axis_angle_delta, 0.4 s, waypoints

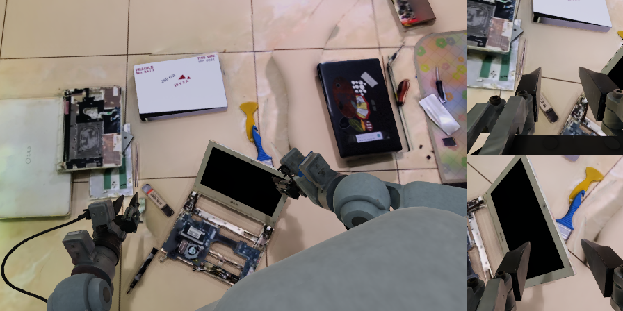R 280 -151 237, 49 17 -85, 40 -92 4, 51. L 364 203 237, 65 -36 -67, -27 -93 24, 36. Camera 115 44 1202, 24 -11 -96, -39 -92 0

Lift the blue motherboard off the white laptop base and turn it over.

right position: -8.3 9.7 -7.3; rotation: -0.39 0.73 0.56 29.3; gripper: 5.0
left position: -5.6 -0.4 1.0; rotation: -0.66 0.58 -0.48 17.8; gripper: 3.5
